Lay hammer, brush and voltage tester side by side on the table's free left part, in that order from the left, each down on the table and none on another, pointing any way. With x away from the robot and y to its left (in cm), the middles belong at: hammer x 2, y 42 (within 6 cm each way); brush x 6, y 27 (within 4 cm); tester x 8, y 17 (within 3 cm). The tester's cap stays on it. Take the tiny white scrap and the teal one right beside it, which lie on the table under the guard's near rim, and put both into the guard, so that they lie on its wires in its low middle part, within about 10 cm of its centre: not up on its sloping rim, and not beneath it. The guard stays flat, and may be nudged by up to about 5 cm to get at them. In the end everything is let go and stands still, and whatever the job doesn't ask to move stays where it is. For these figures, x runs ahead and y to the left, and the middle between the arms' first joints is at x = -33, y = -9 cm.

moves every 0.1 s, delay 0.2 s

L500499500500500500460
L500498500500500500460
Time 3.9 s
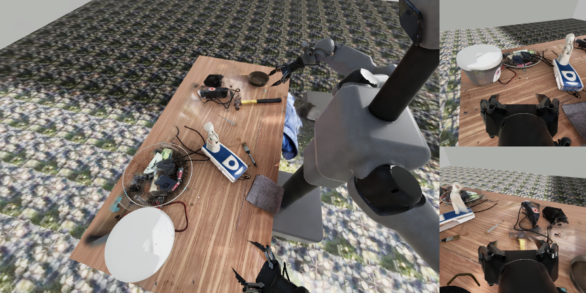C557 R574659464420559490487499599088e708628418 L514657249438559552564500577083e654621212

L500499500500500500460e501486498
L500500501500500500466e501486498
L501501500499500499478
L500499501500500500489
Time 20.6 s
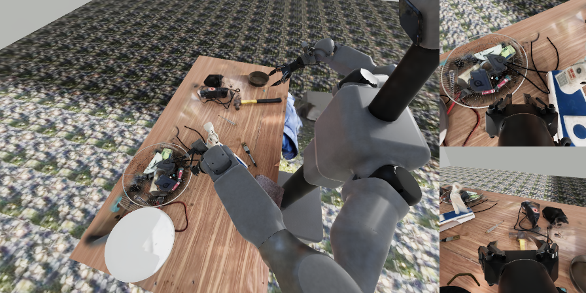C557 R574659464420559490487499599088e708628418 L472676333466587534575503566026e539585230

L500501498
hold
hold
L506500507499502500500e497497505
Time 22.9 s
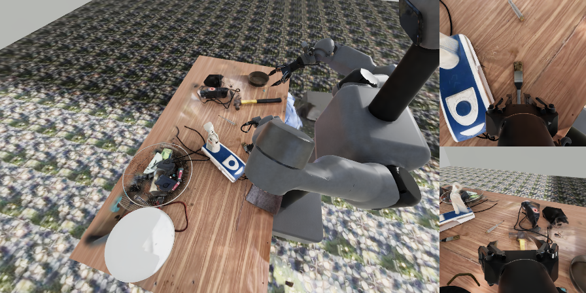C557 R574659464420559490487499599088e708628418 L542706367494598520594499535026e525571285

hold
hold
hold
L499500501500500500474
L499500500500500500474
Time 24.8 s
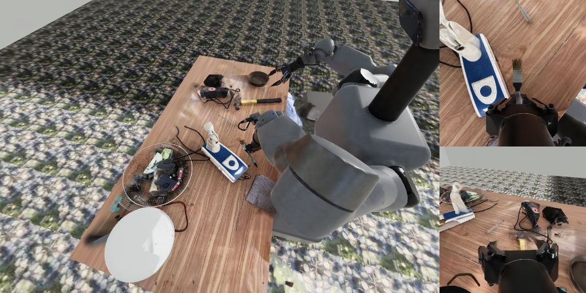C557 R574659464420559490487499599088e708628418 L536683354494598519593498537010e535558266

hold
hold
hold
L494500497e501500496
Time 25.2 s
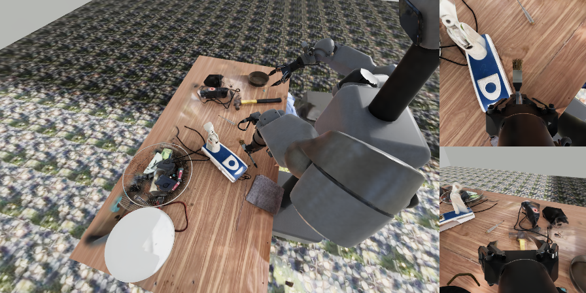C557 R574659464420559490487499599088e708628418 L535681353493598519592499538010e539554263

L477502487501496501491e504500486
L453504471501490503491e508501474
L436508453502486504491e513503463
L429512434502484504491e518505454
L432518415501482503491e522509449
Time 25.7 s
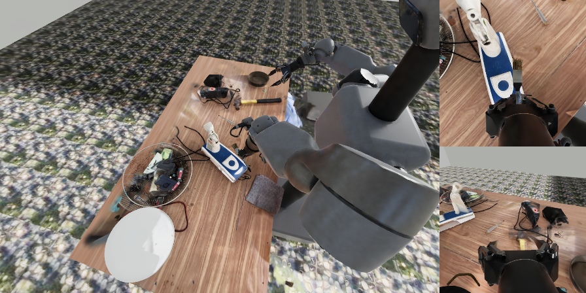C557 R574659464420559490487499599088e708628418 L520683343488597520588501547010e542555254

L443524402500482502491e524513448
L461530396499484500491e526516450
L481536397499485497491e526519454
L497539406499487495491e525521460
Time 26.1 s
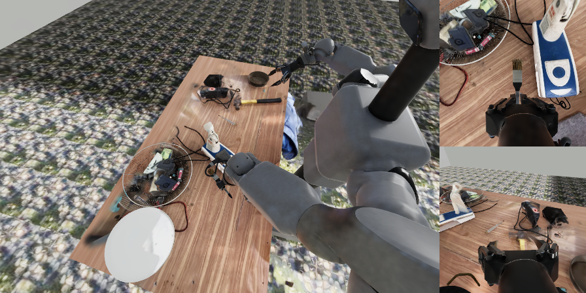C557 R574659464420559490487499599088e708628418 L496691306480596517576504565010e550559236

L509537422499490495491e521520467
L514530443500493496491e517516476
L511519466500496497491e510510486
L504507486e504504495
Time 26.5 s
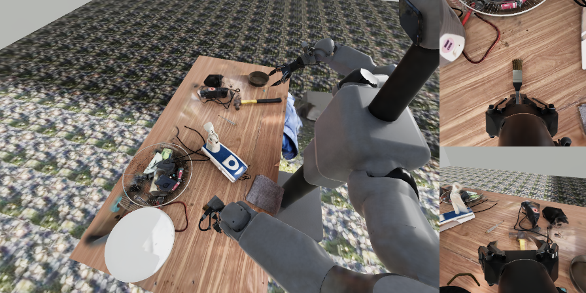C557 R574659464420559490487499599088e708628418 L498706274484598514567500575010e558566222

L499501497
hold
hold
hold
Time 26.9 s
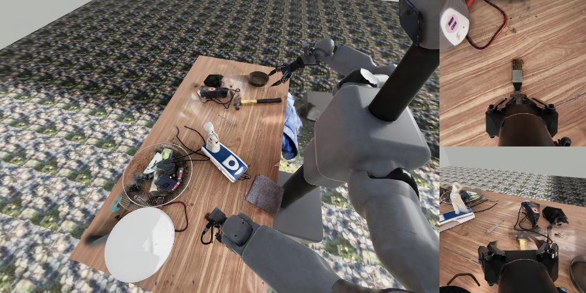C557 R574659464420559490487499599088e708628418 L499708270485598514565499576012e560567221

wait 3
L500499500500500500523
L501499500500500500523
L501487502500500500519e498476518
L502476505500500500506e501464525
L502466519500501501500
L506463534501501501500
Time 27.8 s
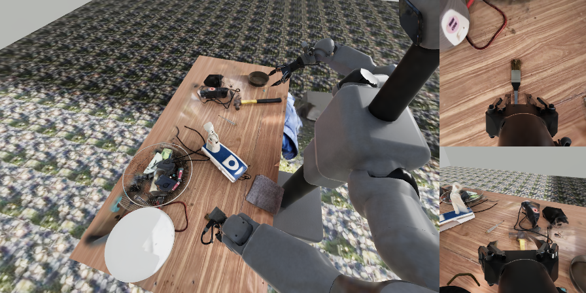C557 R574659464420559490487499599088e708628418 L499703272485598514565499576032e560561224

L508463545502502502500e505464532
L508466548502503503500e503461540
L510469546501503502500
L510469547501502502500
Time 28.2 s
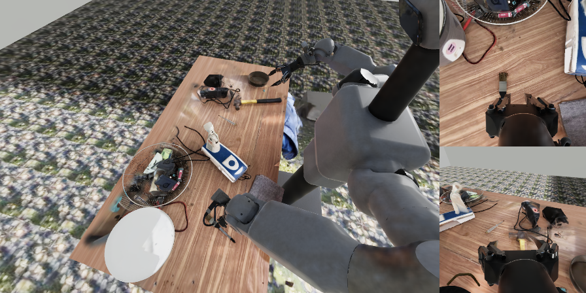C557 R574659464420559490487499599088e708628418 L502689288484597517566498575032e563549235

L509468548501502503500e510472535
L509468548502503503500e512470540
L509468547502503502500
L508468547502502502500
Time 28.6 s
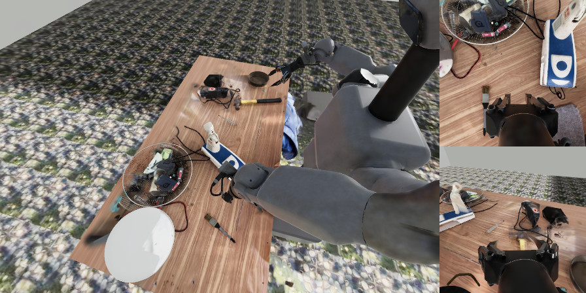C557 R574659464420559490487499599088e708628418 L506677307482596520568498574032e566538248

L508468548501502503500
L509468548501502503500e519480536
L508472542501503502500e518483532
L505475535501502502500
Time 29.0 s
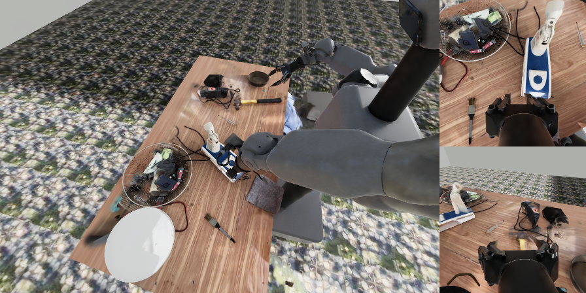C557 R574659464420559490487499599088e708628418 L511664326481595523569497572032e571530259

L501485519
L499494506
hold
hold
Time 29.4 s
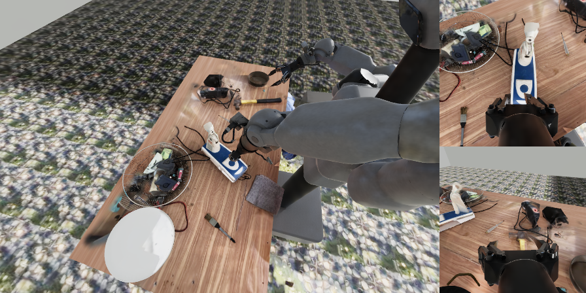C557 R574659464420559490487499599088e708628418 L512658335480595524570497571032e575527266

L499502500499501501500e498500502
L496507503497503501500e490503505
L494514509496506502500e478507509
L491522516495508503500e467512513
L491528525495511504500e458518517
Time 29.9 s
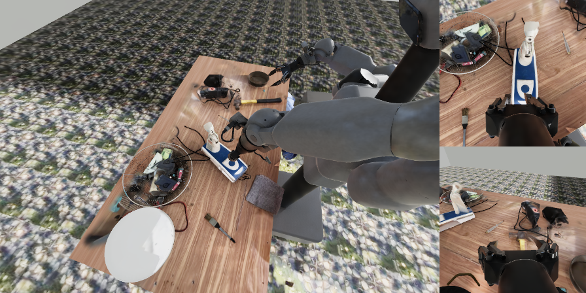C557 R574659464420559490487499599088e708628418 L511661337479595522573501568032e570529269

L492534534496513504500e451525520
L494538544498514504500e446533522
L498541553500515504500e444541524
L503541563503515504500e444549524
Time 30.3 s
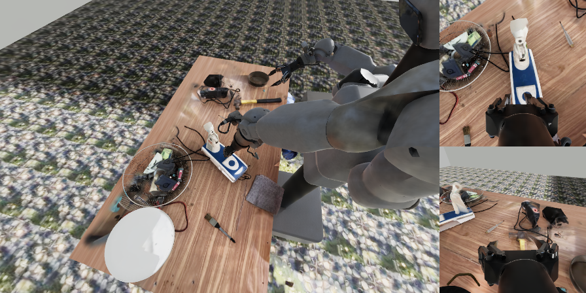C557 R574659464420559490487499599088e708628418 L506673349475595520584510554032e553538276

L509540570506514504500e446558524
L514537575509511503500e450565523
L519533577511508502500e456571522
L521527577513506501500e463575520
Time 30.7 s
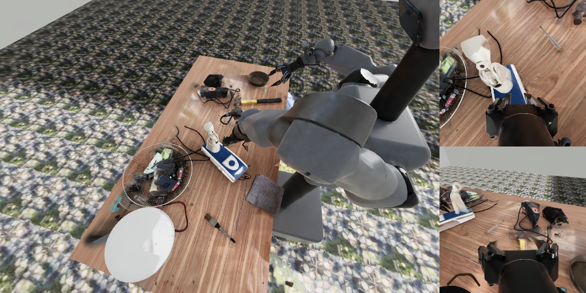C557 R574659464420559490487499599088e708628418 L508688376473591531592514538032e533560284

L522522573514503500500e471576517
L519517565514499499500e479574515
L517512557514497498500e487570512
L512509547513495498500e493564509
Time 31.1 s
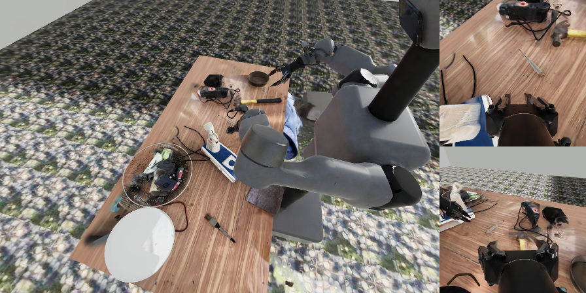C557 R574659464420559490487499599088e708628418 L515696405472583548593510535032e521588291

L508507537511494498500e498556507
L506505527508494498500e501546506
L503504519506495498500e502534504
L502502511504496498500e502520502
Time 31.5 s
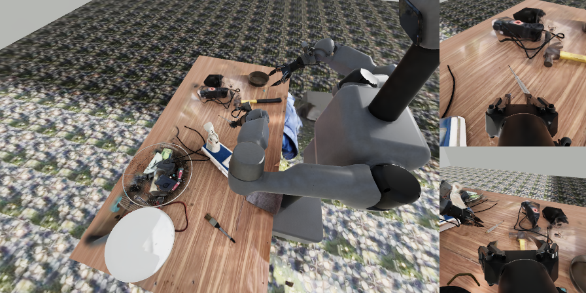C557 R574659464420559490487499599088e708628418 L518699420470575558590503543032e518609294

L500501504e501508501
L500499502
hold
hold
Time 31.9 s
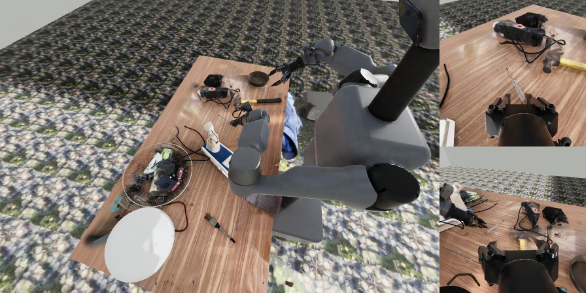C557 R574659464420559490487499599088e708628418 L518699422469574560589500546032e519616296

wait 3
L497508507e502505507
L493523520e505514520
L493528522e506516524
L495517511e504509514
L496505502
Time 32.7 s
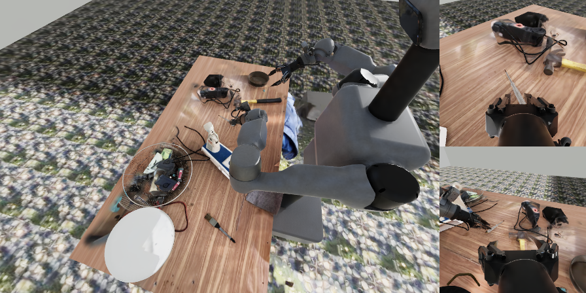C557 R574659464420559490487499599088e708628418 L516706429469574560589500546032e520619300

hold
hold
hold
L500500500500500500468
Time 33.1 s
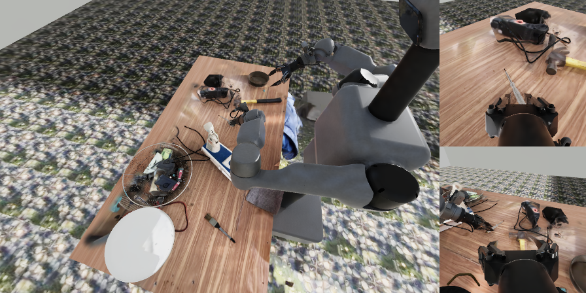C557 R574659464420559490487499599088e708628418 L516707429469574560589500546032e520620302

L500500500500500500468
L500500500500500500479
L500500500500500500488
L500500500500500500488
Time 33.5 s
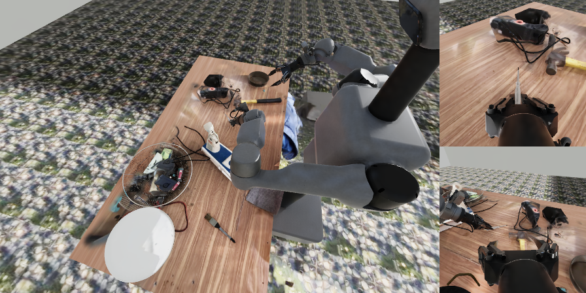C557 R574659464420559490487499599088e708628418 L516707429469574560589500546013e520620302

L500500500500500500488
L500489500
L500477500
L500460490500499501490
L500451480
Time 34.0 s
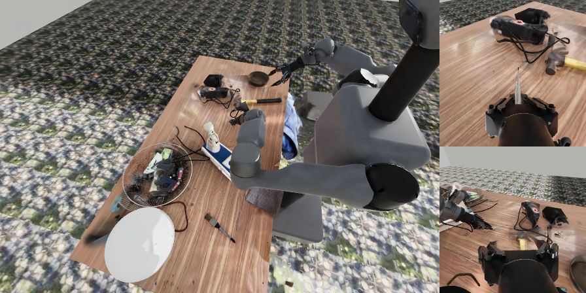C557 R574659464420559490487499599088e708628418 L516703429469574560589500546013e520617300

L501455467500499500490
L501462458501498500490
L503467452500497500490
L504467453
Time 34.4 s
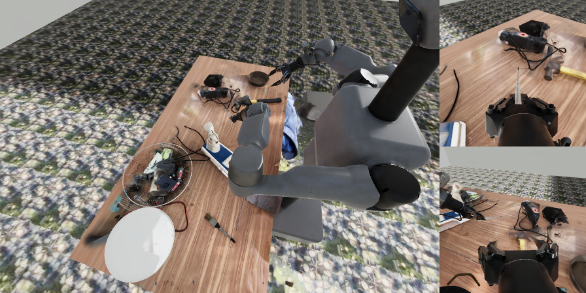C557 R574659464420559490487499599088e708628418 L515687416467574558587500549013e518608289

L504466454500498500490
L502467452
L504466453500498500490
L502466452500497501490
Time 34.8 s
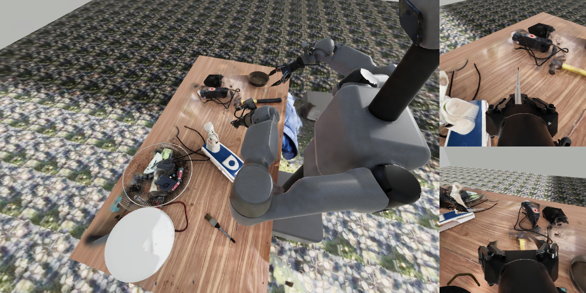C557 R574659464420559490487499599088e708628418 L516675397465575557585500552013e519601269

L503466453500498501490
L502467453500498500490
L501466453501498501490
L502466453501498501490
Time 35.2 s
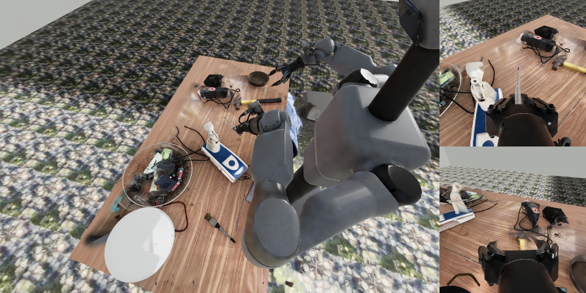C557 R574659464420559490487499599088e708628418 L516662377463575554583500556013e527593249

L503467453500497500490e539480449
L501466454e544482451
L500469459500498501490
L500474464500497501490
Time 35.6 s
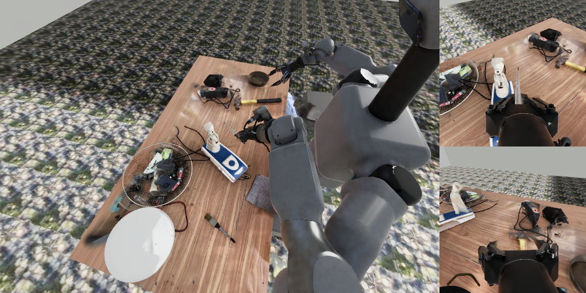C557 R574659464420559490487499599088e708628418 L517650358462576553581500558013e540588229

L500484481
L499493494
hold
hold
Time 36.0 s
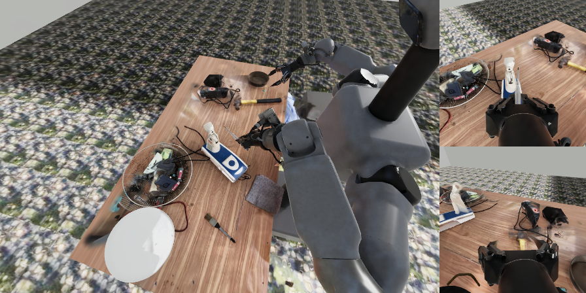C557 R574659464420559490487499599088e708628418 L517643349460575552580500560013e550588219

L498501499e502502498
L492504497502498500490e504506495
L484509495504496499490e507512491
L477516490505494498490e510516488
L472523485506492498490e513520486
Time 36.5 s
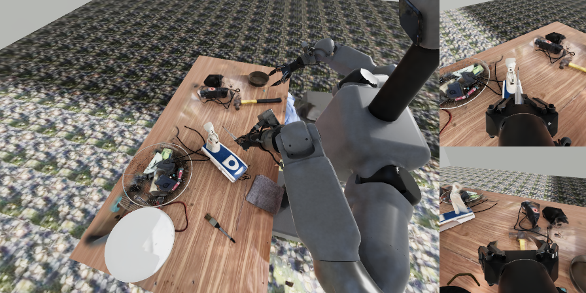C557 R574659464420559490487499599088e708628418 L514644348459574554579499562013e552590217

L469530479506491498490e517522483
L469537473505491498490e521522482
L469544466504491499490e525522482
L474550459502492499490e529520482
